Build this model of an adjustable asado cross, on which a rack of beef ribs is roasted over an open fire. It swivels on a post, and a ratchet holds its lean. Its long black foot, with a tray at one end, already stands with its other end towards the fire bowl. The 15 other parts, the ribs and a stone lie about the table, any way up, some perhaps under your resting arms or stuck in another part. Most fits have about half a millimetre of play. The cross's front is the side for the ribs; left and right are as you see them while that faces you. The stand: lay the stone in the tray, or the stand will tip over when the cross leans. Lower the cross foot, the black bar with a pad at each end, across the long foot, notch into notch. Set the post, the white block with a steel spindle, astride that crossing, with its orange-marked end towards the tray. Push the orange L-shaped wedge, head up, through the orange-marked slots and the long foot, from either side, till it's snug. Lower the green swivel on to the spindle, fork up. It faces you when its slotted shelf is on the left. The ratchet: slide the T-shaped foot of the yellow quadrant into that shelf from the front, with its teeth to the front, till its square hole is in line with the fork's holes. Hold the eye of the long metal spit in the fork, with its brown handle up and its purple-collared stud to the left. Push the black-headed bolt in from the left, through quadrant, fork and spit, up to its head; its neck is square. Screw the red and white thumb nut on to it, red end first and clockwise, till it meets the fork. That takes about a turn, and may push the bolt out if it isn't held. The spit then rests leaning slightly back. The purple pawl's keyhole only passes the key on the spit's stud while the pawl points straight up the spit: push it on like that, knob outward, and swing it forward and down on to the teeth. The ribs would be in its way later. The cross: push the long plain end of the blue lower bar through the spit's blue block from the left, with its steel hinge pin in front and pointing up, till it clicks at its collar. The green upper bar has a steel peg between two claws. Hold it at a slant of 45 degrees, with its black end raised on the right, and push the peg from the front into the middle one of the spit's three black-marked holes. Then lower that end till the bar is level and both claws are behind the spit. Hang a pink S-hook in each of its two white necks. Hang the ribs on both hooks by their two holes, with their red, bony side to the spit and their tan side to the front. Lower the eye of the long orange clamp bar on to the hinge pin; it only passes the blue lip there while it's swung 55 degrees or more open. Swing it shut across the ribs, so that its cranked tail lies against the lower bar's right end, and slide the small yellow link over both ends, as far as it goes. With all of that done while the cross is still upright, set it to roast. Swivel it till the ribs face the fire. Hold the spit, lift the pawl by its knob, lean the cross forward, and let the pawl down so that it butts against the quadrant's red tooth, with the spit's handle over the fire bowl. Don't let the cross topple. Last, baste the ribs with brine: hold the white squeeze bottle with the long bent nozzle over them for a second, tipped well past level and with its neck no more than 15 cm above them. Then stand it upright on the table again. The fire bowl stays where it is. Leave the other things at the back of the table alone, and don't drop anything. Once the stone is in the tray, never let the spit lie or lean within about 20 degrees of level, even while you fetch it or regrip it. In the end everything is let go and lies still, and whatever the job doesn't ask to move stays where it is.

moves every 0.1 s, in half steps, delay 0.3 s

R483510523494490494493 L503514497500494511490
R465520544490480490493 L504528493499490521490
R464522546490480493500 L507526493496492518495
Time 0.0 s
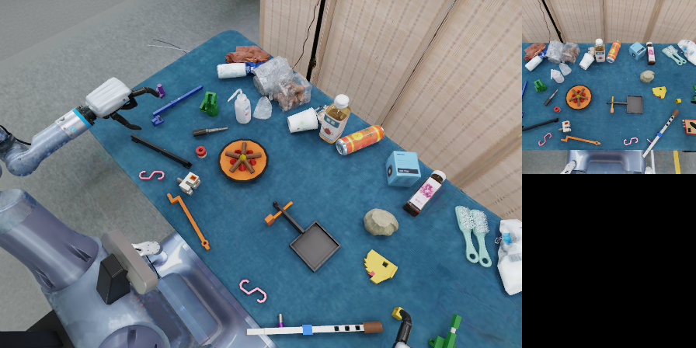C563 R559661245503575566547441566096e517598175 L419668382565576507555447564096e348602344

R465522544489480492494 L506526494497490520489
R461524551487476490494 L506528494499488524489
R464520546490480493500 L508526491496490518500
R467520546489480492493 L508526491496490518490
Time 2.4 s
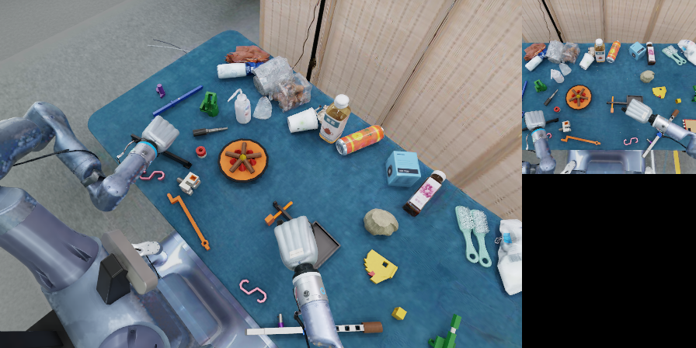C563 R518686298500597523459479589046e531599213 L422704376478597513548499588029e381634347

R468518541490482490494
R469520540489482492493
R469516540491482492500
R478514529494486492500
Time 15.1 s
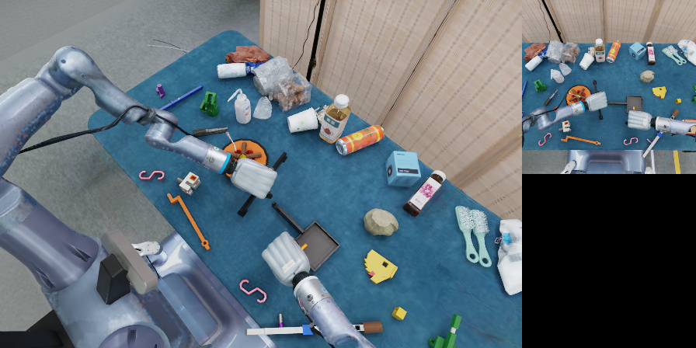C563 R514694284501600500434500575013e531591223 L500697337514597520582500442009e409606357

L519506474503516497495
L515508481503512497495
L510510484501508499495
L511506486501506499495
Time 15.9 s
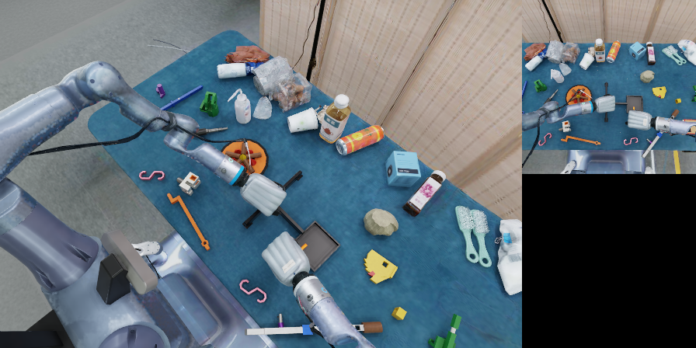C563 R514694284501600500434500575013e531591223 L507702328517597519570501429009e422608351

L506498491
L506496494
L506494497
L504494496
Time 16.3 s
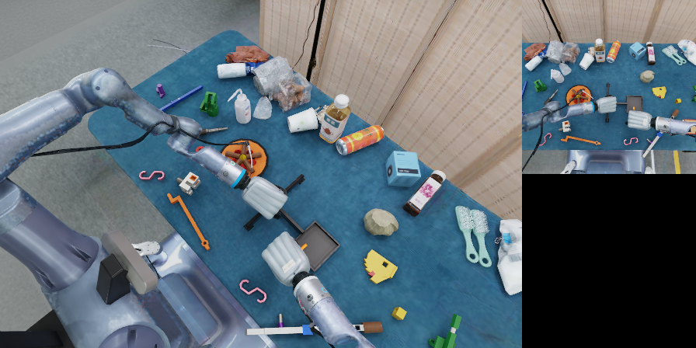C563 R514694284501600500434500575013e531591223 L507704327518597518568501427009e423610350

L504494496
L504494496
L504494499
L503496500
hold
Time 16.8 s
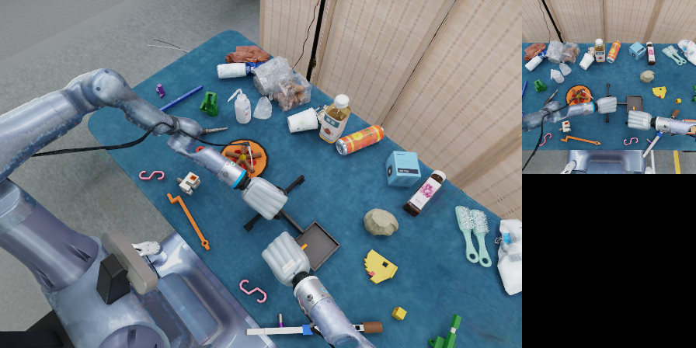C563 R514694284501600500434500575013e531591223 L508704327518597518568501427009e423610350

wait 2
L501506499497502500495
L503512497
L499514496
L499512496
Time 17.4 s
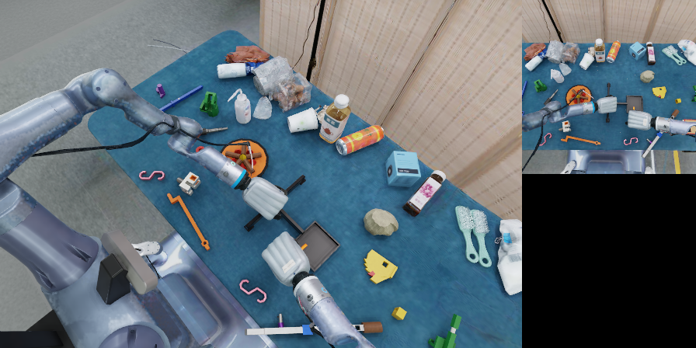C563 R514694284501600500434500575013e531591223 L508703327519597518568500427009e424610350

L499512499
L496514499
L496514499
L496514499
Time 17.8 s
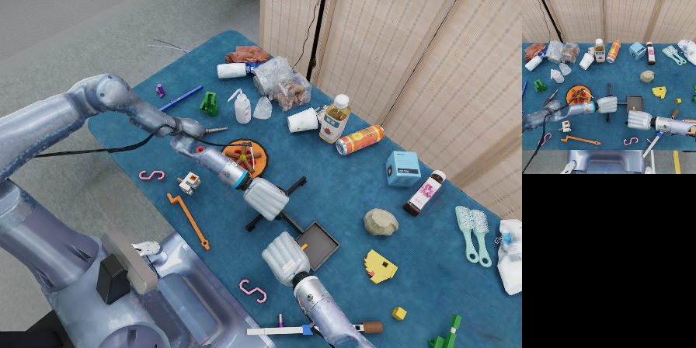C563 R514694284501600500434500575013e531591223 L509705326520597517567499426009e424612348

L496514499
L496510499
L496508499
L497504500
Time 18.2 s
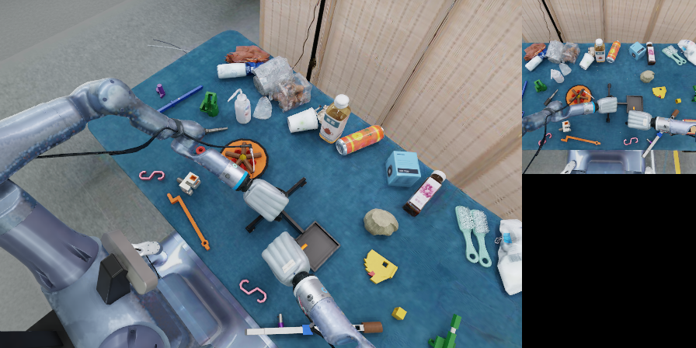C563 R514694284501600500434500575013e531591223 L509707326520597517567499426009e425614348

L497504500
L497504500
L497504500
hold
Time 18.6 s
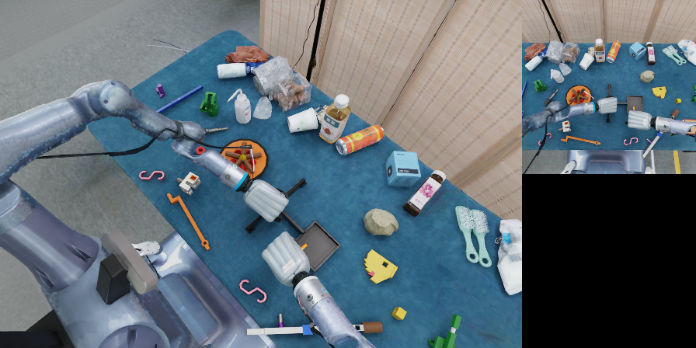C563 R514694284501600500434500575013e531591223 L509707326520597517567499426009e425614347

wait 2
L499504499499500499495
L500506500
L500508497
L501508499
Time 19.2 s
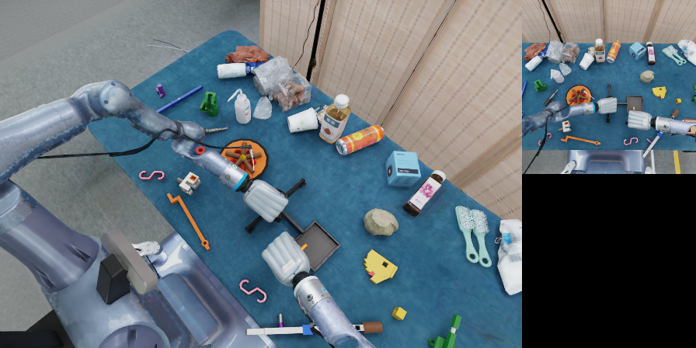C563 R514694284501600500434500575013e531591223 L508708326520597517567499426009e425615347

L500506500
hold
hold
hold
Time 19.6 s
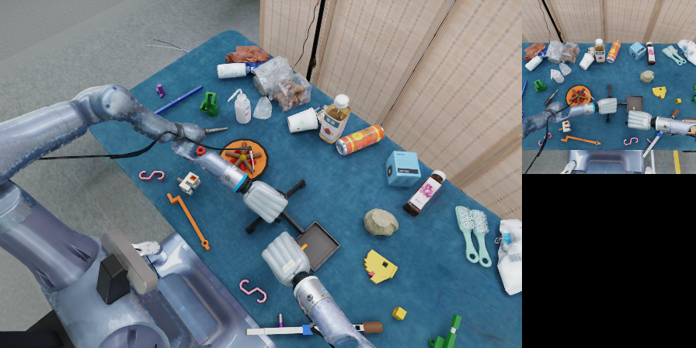C563 R514694284501600500434500575013e531591223 L508709326520597516567499426009e425617346

L500504500
L501508501500502500495
L500512500
L500512500
L500506497
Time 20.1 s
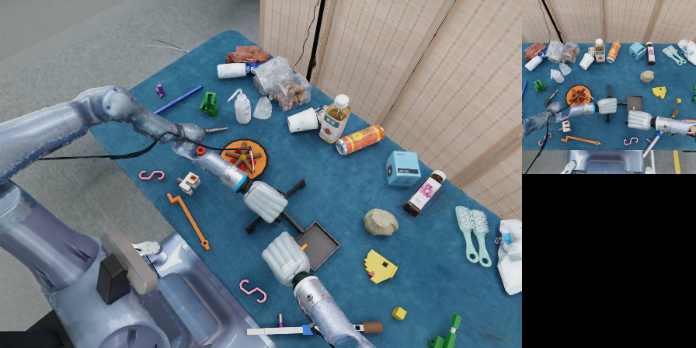C563 R514694284501600500434500575013e531591223 L508710326520597516567499426009e425617346

hold
hold
hold
hold
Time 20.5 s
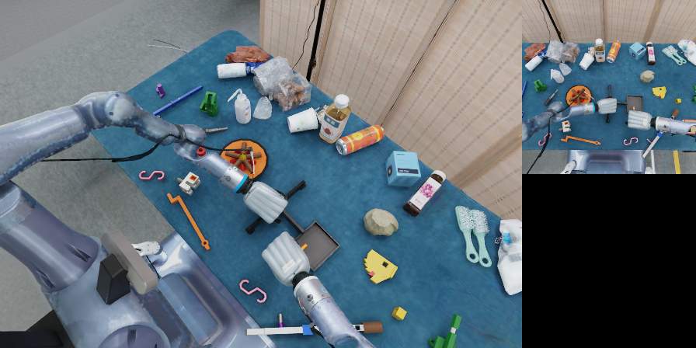C563 R514694284501600500434500575013e531591223 L509711327520597516567498425009e425619345

L499502499500500500514
L499502499500500500513
L499502499500500500509
hold
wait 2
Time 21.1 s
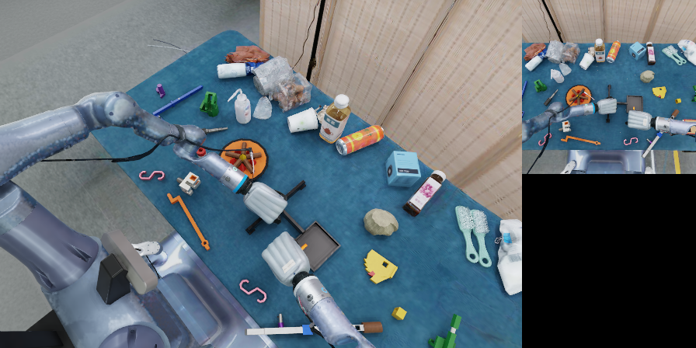C563 R514694284501600500434500575013e531591223 L508712326520597516566498425012e425619345

L496494501500500500522
L493486502500500500522
L483460503497496500516
L473440502497494500508
L456450516492484500525
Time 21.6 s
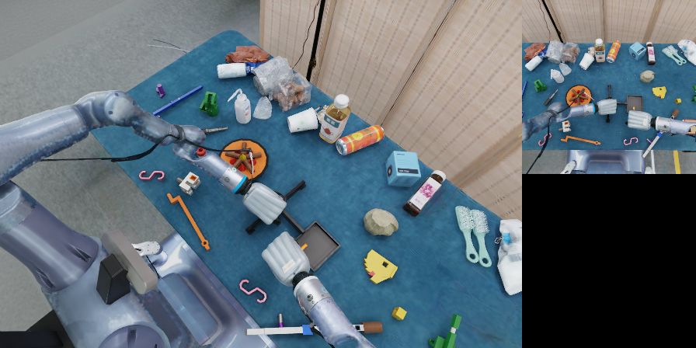C563 R514694284501600500434500575013e531591223 L508711326520597516566499425024e424618346

L442468528484476502524
L449488526487480502514
L452486523489480500526
L442482522484476502525
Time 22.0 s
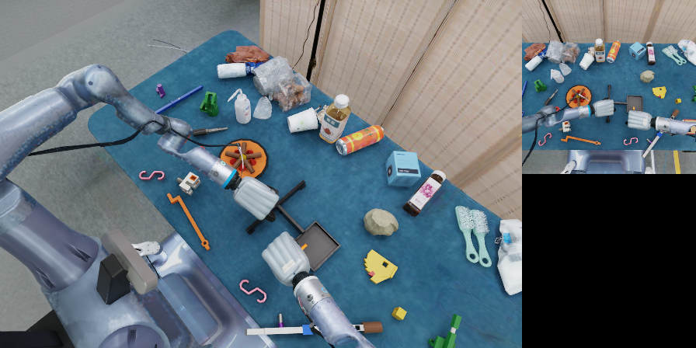C563 R514694284501600500434500575013e531591223 L501702326520597513571495429046e417610353

L442484528484476502514
L444484529484476502506
L438482526483472500506
L454486522486478500505
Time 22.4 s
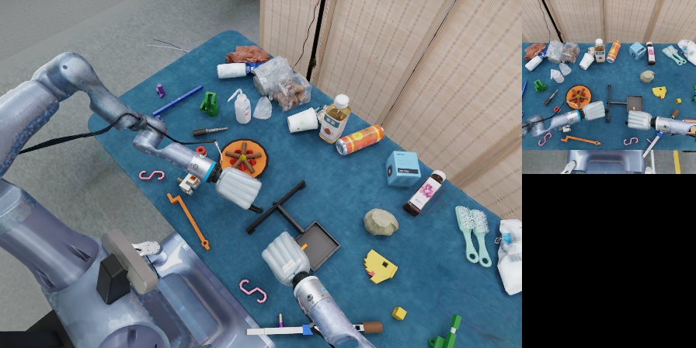C563 R514694284501600500434500575013e531591223 L489700330517598506580490441071e404609358

L455490520483476500500
L449486523482472499500
L441492526479466499500
L448490525477466497500
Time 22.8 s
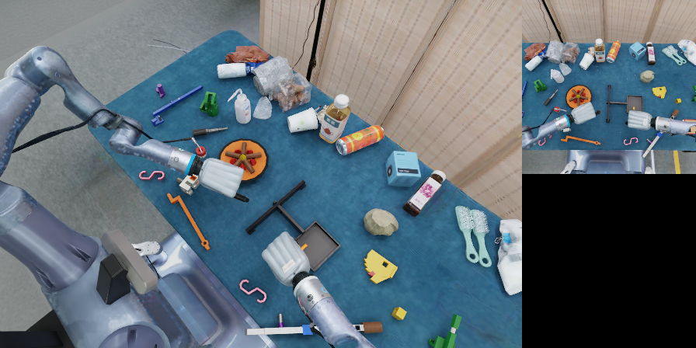C563 R514694284501600500434500575013e531591223 L479697334516599498589485456074e391608360

L454494522477466497500
L456494522479466499500
L458496520479466499500
L461498520479466496500
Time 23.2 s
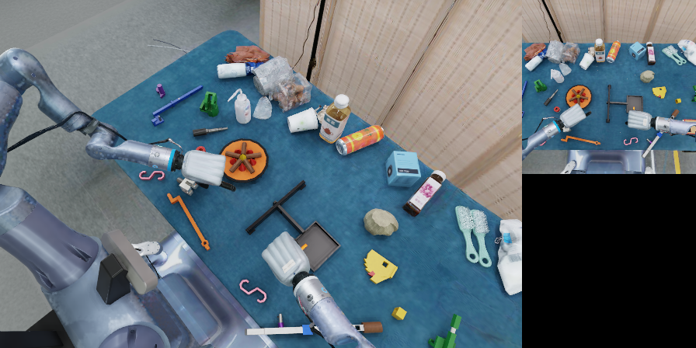C563 R514694284501600500434500575013e531591223 L468695338519597487596479480074e379608358

L463500520479466496500
L466500517477466497500
L468500516477468497500
L469502515477466497500
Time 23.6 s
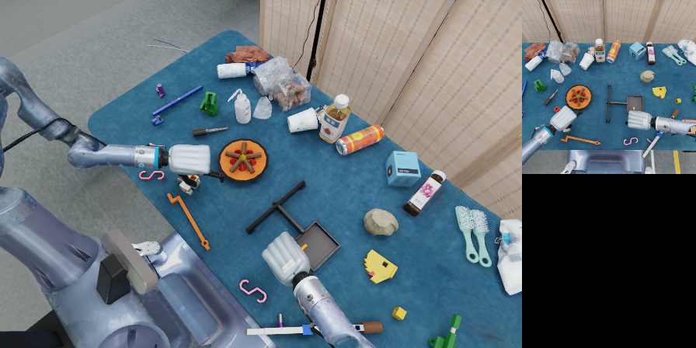C563 R514694284501600500434500575013e531591223 L460695341524594477597476506074e369610355

L470502516477466497500
L472502514477466495500
L470502516479466496500
L470504513477466497500
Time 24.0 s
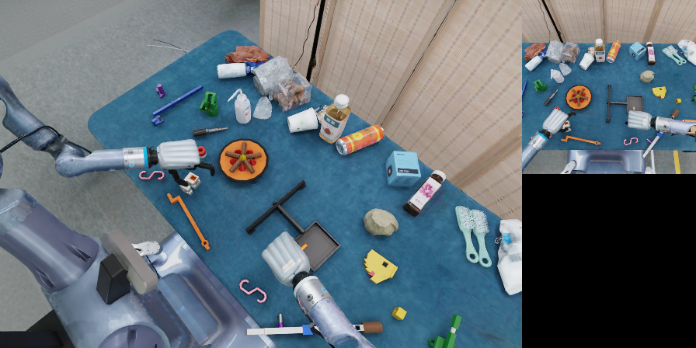C563 R514694284501600500434500575013e531591223 L453695344532589469592478532074e361613351

L470502516479466496500
L470502516479468496500
L470502516477468497500
L470504516477466497500
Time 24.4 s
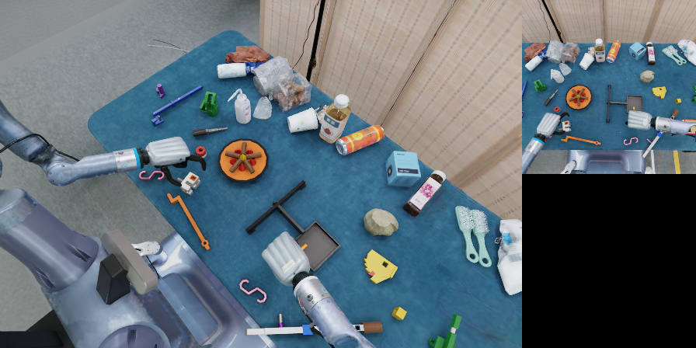C563 R514694284501600500434500575013e531591223 L447696346542583464582483555074e356615347

L470504516479466496500
L476504513482470496500
L483502512487480499500
L494506503492488500500
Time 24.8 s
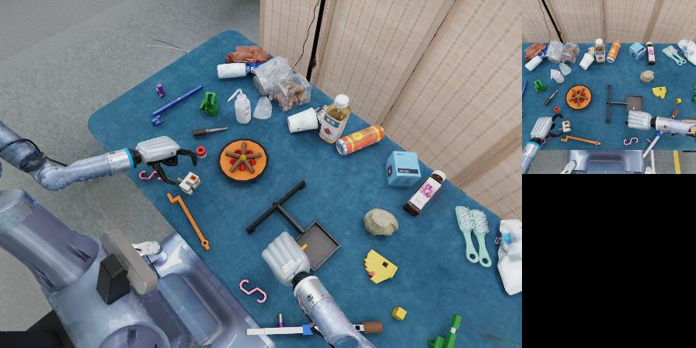C563 R514694284501600500434500575013e531591223 L441696349553576462566491574074e351616343

L501510501494492500500
L506512497496492499500
L504512499497492500500
L504514499496492499500
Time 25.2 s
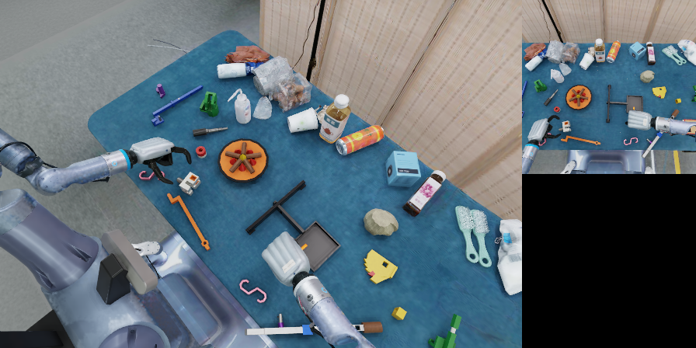C563 R514694284501600500434500575013e531591223 L439698350558572462557498582074e350617341

L501510501496494499500
L500504503
hold
hold
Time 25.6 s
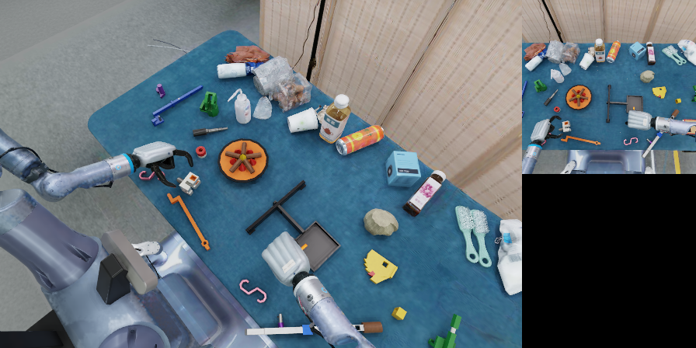C563 R514694284501600500434500575013e531591223 L440700349560571463553500585074e351621340

hold
L506508497
L511514491
L511512491
L508510491
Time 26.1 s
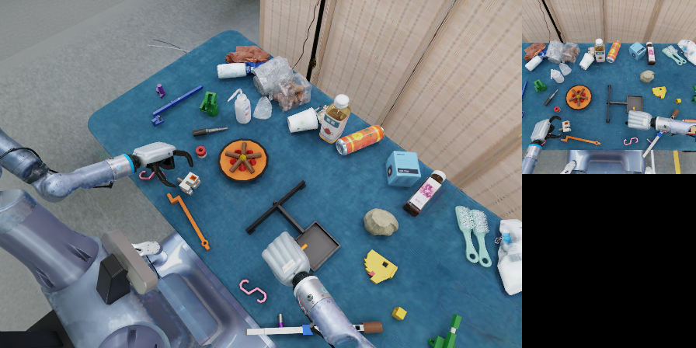C563 R514694284501600500434500575013e531591223 L440701349560570463552500585074e351622339

L507510493
L508512491
L508510494
L506508500501500501476
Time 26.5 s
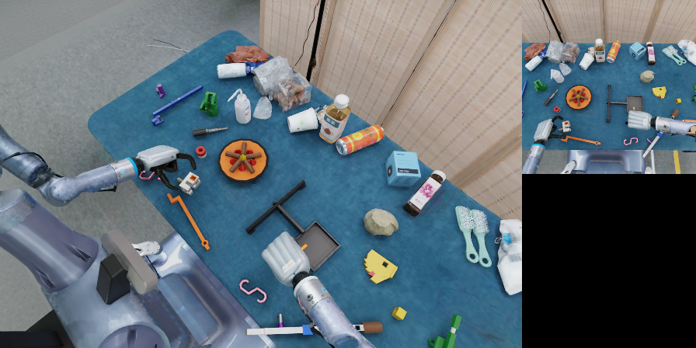C563 R514694284501600500434500575013e531591223 L442703348561570463552500586074e352625339

L504504504501500501476
L503502506500500500460
L501500504500500500460
L499500501500500500460
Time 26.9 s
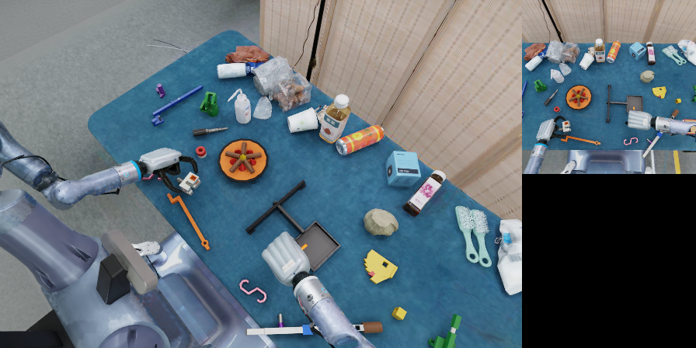C563 R514694284501600500434500575013e531591223 L444704347560571463552500586062e354627338

L499500501500500500460
L499500501500500500460
hold
hold
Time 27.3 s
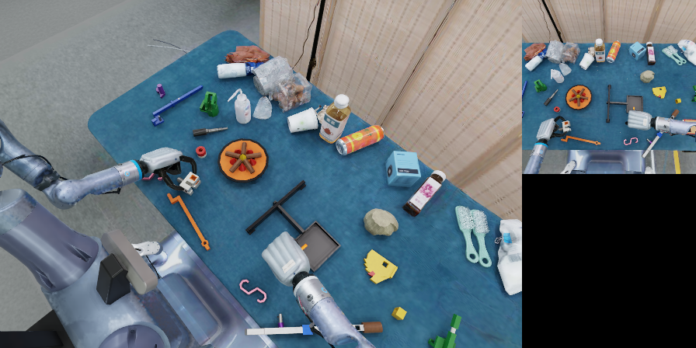C563 R514694284501600500434500575013e531591223 L444704347561571463552500586053e354627339

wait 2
L504470499504502501490
L508438497507504501490
L525446494517512500490
L537474491527522501490
L545492482530526501490
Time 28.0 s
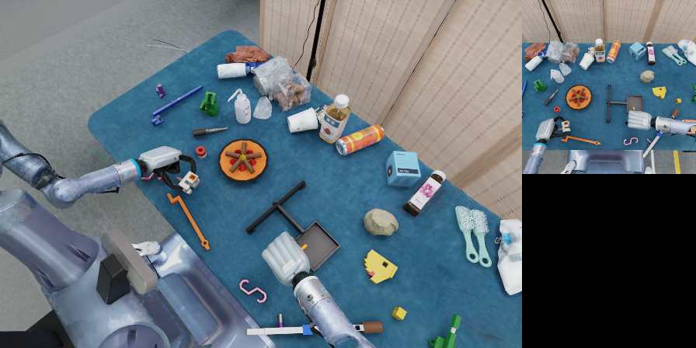C563 R514694284501600500434500575013e531591223 L444701347559572464553499585053e354626339

L546496484531526500490
L546496484531526500490
L545496482530526501490
L545494482530526501490
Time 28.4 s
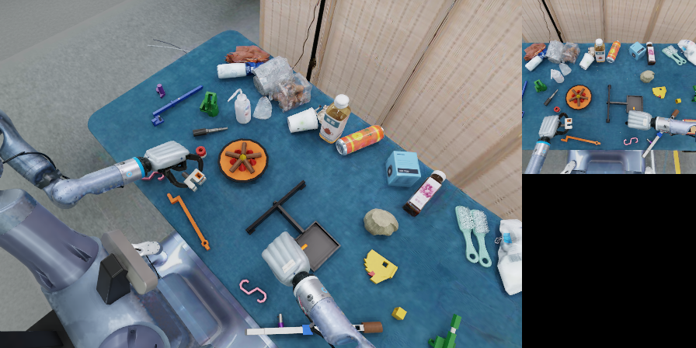C563 R514694284501600500434500575013e531591223 L450696345553579469565486575053e357627341

L544496484530526501490
L546496484530526501490
L545496482531526502490
L546496481533526501490
